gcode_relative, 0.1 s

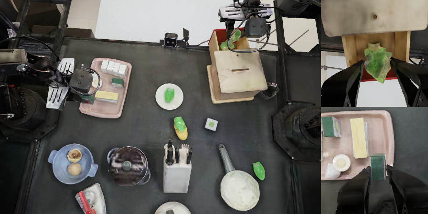R -46 -263 94, 3 38 -93, 100 -10 -1, 22. L -284 210 122, 17 3 -98, 15 -99 0, 40. Camera 168 -21 748, -29 0 -96, -6 100 2

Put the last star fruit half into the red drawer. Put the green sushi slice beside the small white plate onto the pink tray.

T1 G91 G1 X0.0 Y0.0 Z0.0 A0.1 B-0.2 C-0.4 S0.0
T2 G91 G1 X0.0 Y0.0 Z0.0 A0.0 B0.0 C0.0 S13.1
